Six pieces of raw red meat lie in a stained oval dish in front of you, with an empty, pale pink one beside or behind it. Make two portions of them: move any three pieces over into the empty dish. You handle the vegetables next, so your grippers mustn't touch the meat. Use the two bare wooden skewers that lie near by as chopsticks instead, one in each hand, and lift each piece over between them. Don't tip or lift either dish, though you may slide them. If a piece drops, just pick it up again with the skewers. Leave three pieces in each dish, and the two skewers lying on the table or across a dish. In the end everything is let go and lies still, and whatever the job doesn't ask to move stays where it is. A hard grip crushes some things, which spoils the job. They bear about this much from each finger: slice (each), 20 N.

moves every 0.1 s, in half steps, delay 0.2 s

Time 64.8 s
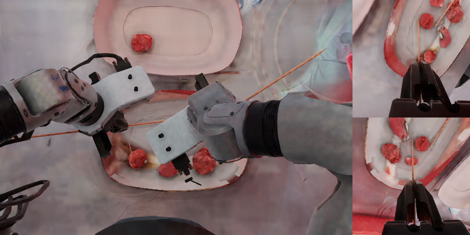C583 R511693269503600500454501589002e539615259 L478699269534593486542472414002e435630254

R502502509 L504498492
R504500507 L502498493e495510497
R504494505 L502494496e493508495
R505488506 L502488499
R504472507 L500474503
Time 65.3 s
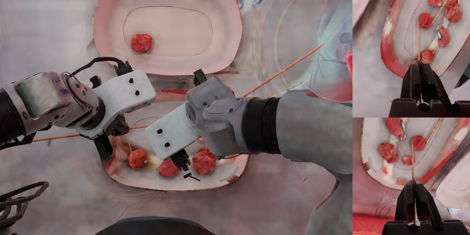C583 R510693270502600500454501589002e539615259 L479699268534593486542472414002e435631254

R501458507 L498462501
R500468506 L503470497
R497482503 L503484495
R497492503 L503494497
R498492504 L503496500
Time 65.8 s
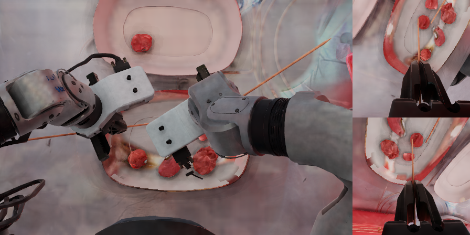C583 R511689271503600500455501589002e540613258 L478694268534593487542473413002e434629253

R498492507 L503496500
R498492507 L503496500
R498496504
R500498503
hold
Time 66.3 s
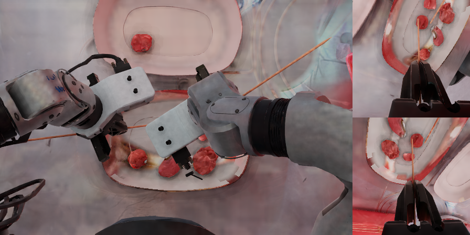C583 R511688271503600500454501589002e540612257 L479694268534593487542472413002e434629253

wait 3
R501504492502498496499 L497506503500500497499
R500508482502496493499 L494512505500498494499
R500518484500496494499 L495524507
R499528493 L495534504
R500530500 L498532501
R503528500 L498524504
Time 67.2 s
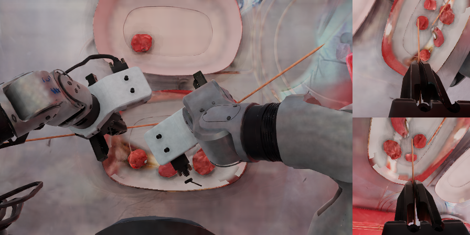C583 R511689269506600502453501588002e538612258 L479695268537592486542471414002e433630253

R504518499 L498514504
R504512499 L497510503
R503508500 L499506498
R503508503 L500506494
R504508505 L501506492
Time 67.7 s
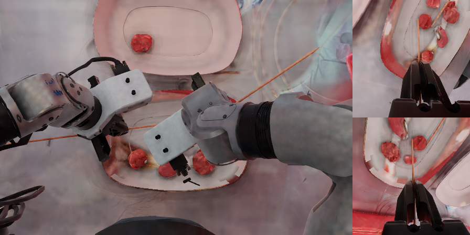C583 R510692270505600502452501588002e537614259 L479699268537592487541471414002e433632253

R503508503 L502504487
R503508503 L502502490
R503508503 L501502492
R504502502 L499498493
R504496499 L499492493
